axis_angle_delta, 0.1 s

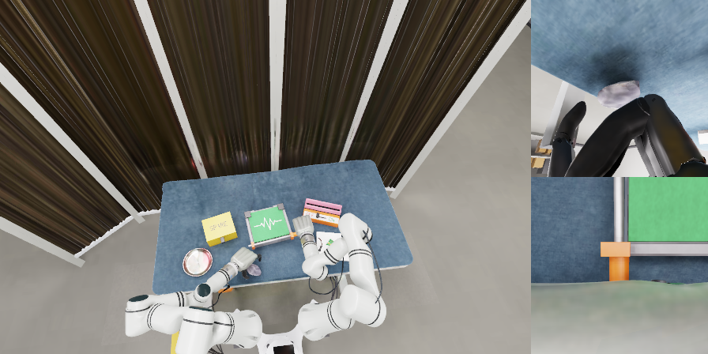R 384 -145 70, -2 21 -98, 99 14 1, 17, tips -16 98 106, -35 114 133, -30 86 77, -42 85 60, -61 80 54. L 255 87 36, -34 -39 -86, 75 -66 0, 81, tips 15 79 130, 33 146 144, 31 83 84, 45 84 68, 61 80 58. Camera -95 34 1296, 55 -3 -83, -10 -99 -3

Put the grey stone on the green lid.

right rotation: 0.02 0.98 -0.18 0.1; gripper: 0.0; index: 0.0 0.0 0.0; middle: 0.0 0.0 0.0
left position: -0.1 0.0 -0.8; rotation: -0.02 0.05 1.00 1.6; gripper: 8.6; thumb: 0.0 0.1 0.0; index: 0.0 -0.1 0.0; little: 0.0 0.0 0.0
